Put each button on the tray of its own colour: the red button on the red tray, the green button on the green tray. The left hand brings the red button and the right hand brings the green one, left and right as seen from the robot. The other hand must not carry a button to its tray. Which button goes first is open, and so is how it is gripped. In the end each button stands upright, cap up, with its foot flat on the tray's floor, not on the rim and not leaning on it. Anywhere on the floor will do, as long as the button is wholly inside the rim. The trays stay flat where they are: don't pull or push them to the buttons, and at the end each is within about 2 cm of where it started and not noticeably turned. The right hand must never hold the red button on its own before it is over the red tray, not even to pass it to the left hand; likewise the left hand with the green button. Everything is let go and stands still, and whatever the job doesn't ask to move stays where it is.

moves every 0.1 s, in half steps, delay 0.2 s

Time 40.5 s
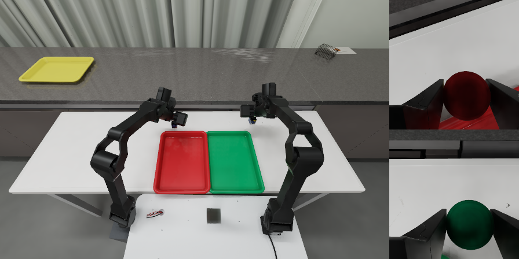C552 R581666406500581559600500500034 L475667400523580556592500462033

R482498476500494500490 L503500479500504500490
R484500475500494500490 L501500481500504500490
R483500473500494500490 L501500481500504500490
R485502479 L502502485
R487500481500494500490 L502500485500504500490
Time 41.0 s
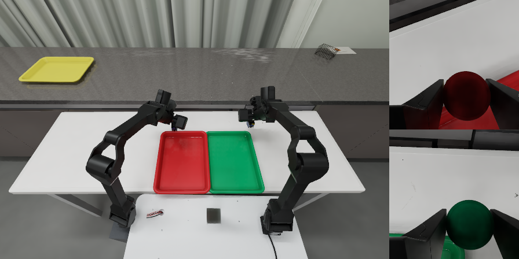C552 R577666399497581559600500505034 L476667395525580555591500459033

R486498479502494500490 L502500483
R485500475500494500490 L501500481500504500490
R484500475500494500490 L501500481
R483500473500494500490 L503498481500504500490
R483500473500494500490 L503500479
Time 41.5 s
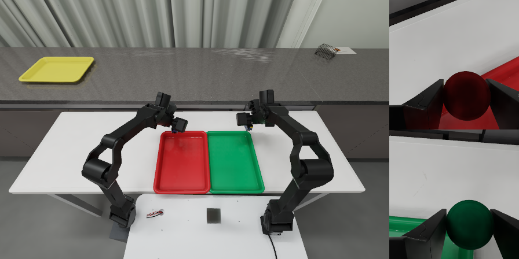C552 R573666394494580559599500510034 L477667391526580555590500456033

R483500473500494500490 L503500479500504500490
R487500481 L502502485
R487500483500496500490 L501502485500504500490
R485500479500494500490 L502500483
R483500473500494500490 L501500481500504500490
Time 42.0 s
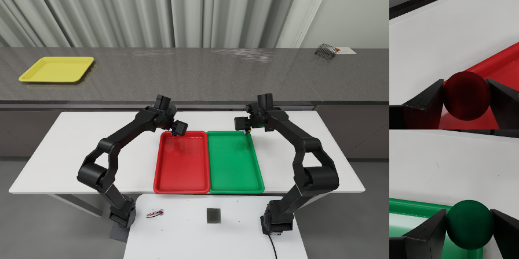C552 R570666388491580559599500514034 L477666386528580554589500454033

R483500473500494500490 L501500481
R484500475500494500490 L501502479500504500490
R484500475500494500490 L503500481
R485498475502494500490 L503500481500504500490
R487498481 L502500485
